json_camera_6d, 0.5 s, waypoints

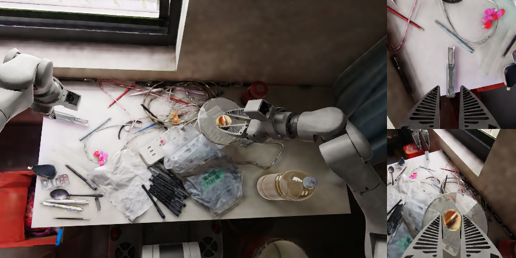R 102 -23 857, -63 -6 77, 43 -86 28, 42. L -471 -66 907, -31 20 93, -21 94 -28, 45. Camera 1020, 15 -24 -96
{"right": {"position": [0.102, -0.023, 0.857], "rotation": [-0.648, -0.507, -0.568, 0.426, -0.860, 0.280], "gripper": 0.042}, "left": {"position": [-0.471, -0.066, 0.907], "rotation": [0.926, 0.282, 0.252, -0.210, 0.938, -0.276], "gripper": 0.045}}

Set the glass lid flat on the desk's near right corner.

{"right": {"position": [0.118, -0.026, 0.844], "rotation": [-0.606, -0.553, -0.571, 0.478, -0.828, 0.294], "gripper": 0.032}, "left": {"position": [-0.471, -0.066, 0.907], "rotation": [0.926, 0.282, 0.252, -0.210, 0.938, -0.276], "gripper": 0.046}}
